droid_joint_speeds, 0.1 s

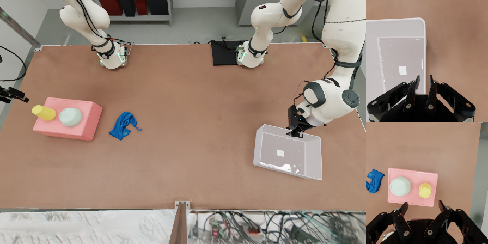R joints -5 1 -26 -117 1 118 -33, 476 -800 286, 1 0 -100, 3 -100 0, 89. L joints 4 21 6 -123 -7 147 120, 579 633 93, 6 -2 -100, -97 25 -6, 35. Camera 823 27 941, -34 -1 -94, 0 100 -2

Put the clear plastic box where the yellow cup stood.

[0.06, 0.02, -0.05, 0.01, 0.01, 0.00, 0.00, 0.00, -0.02, 0.01, 0.01, 0.01, -0.01, 0.00, 0.00, 0.60]
